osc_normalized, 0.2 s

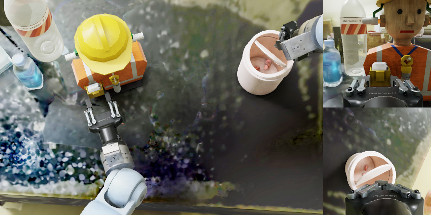R 590 -365 208, 37 10 -92, 89 23 38, 0. L 602 116 91, 97 13 -18, 14 -99 0, 43. Camera 160 19 1231, 30 -6 -95, -19 -98 0

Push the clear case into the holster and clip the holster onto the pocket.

[0.000, 0.000, 0.000, 0.000, 0.000, 0.000, 1.00, 0.001, -0.007, -0.030, 0.000, 0.000, 0.000, 1.00]
